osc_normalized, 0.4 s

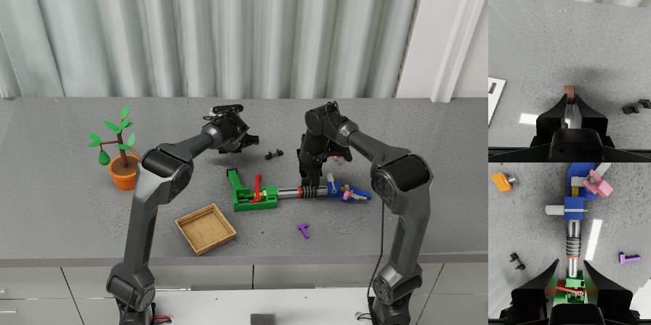R 303 -120 82, 13 9 -99, -99 -6 -14, 36. L 447 77 45, 53 6 -85, 10 -100 -1, 10. Camera -653 64 1065, 71 -2 -70, -2 -100 0

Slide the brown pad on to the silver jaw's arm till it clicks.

[0.000, 0.000, 0.000, 0.000, 0.000, 0.000, 0.29, -0.105, -0.201, 0.180, 0.078, -0.372, -0.734, 1.00]
